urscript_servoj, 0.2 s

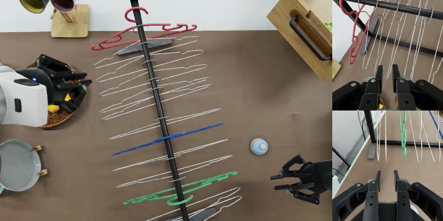R joints 57 -47 -67 -141 8 104 -103, 352 -323 216, -23 75 -62, 96 29 0, 28. L joints -9 -3 -6 -101 -20 123 56, 624 199 387, 39 -37 -84, -84 -52 -16, 17. Camera 467 2 874, 16 0 -99, -2 -100 0
servoj([0.9929, -0.8280, -1.1705, -2.4560, 0.1427, 1.8146, -1.7989]) # right
rq_move(174) # right
servoj([-0.1539, -0.0567, -0.1080, -1.7608, -0.3443, 2.1528, 0.9768]) # left
rq_move(205) # left

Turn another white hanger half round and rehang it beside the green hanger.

servoj([1.0070, -0.8175, -1.1560, -2.5584, 0.1370, 1.9237, -1.8075]) # right
rq_move(175) # right
servoj([-0.1500, -0.0704, -0.1081, -1.7826, -0.3175, 2.1572, 0.9290]) # left
rq_move(204) # left
